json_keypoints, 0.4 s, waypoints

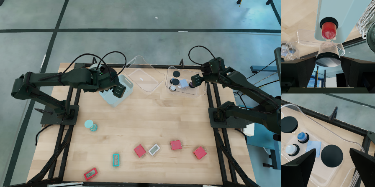R 226 -333 136, 56 26 -78, 42 -91 -1, 60. L 118 162 223, 51 -32 -80, 52 85 0, 46. Camera -264 23 935, 41 0 -91, 2 -100 1
{"right": {"points": [158.5, -365.0, 229.8, 209.3, -296.9, 136.0, 242.7, -369.9, 135.5]}, "left": {"points": [56.7, 199.6, 319.0, 135.2, 189.6, 223.0, 100.7, 133.5, 223.2]}}

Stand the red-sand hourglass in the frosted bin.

{"right": {"points": [158.7, -365.2, 229.8, 209.3, -296.6, 136.0, 243.2, -370.9, 135.5]}, "left": {"points": [79.4, 200.4, 328.1, 150.5, 180.2, 233.0, 142.5, 161.7, 233.1]}}
